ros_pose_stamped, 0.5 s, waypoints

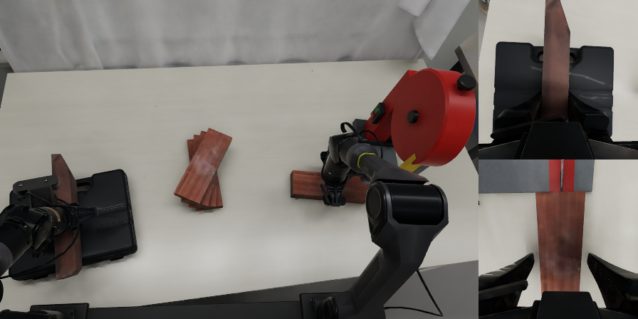R 325 -357 33, -1 -17 -99, -99 10 -1, 99. L 227 297 91, 34 9 -94, 22 -98 -1, 40. Camera -9 -7 869, 44 -11 -89, -5 -99 10
right_pose: {position: {x: 0.3251, y: -0.3571, z: 0.0332}, orientation: {x: 0.668, y: -0.739, z: 0.059, w: 0.061}}
right_gripper: {position: 0.0990}
left_pose: {position: {x: 0.2275, y: 0.2965, z: 0.0909}, orientation: {x: -0.978, y: -0.107, z: -0.178, w: 0.025}}
left_gripper: {position: 0.0396}

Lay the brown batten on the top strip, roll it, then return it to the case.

right_pose: {position: {x: 0.3265, y: -0.3560, z: 0.0615}, orientation: {x: 0.667, y: -0.740, z: 0.060, w: 0.060}}
right_gripper: {position: 0.0993}
left_pose: {position: {x: 0.2279, y: 0.2962, z: 0.0977}, orientation: {x: -0.978, y: -0.107, z: -0.176, w: 0.027}}
left_gripper: {position: 0.0199}
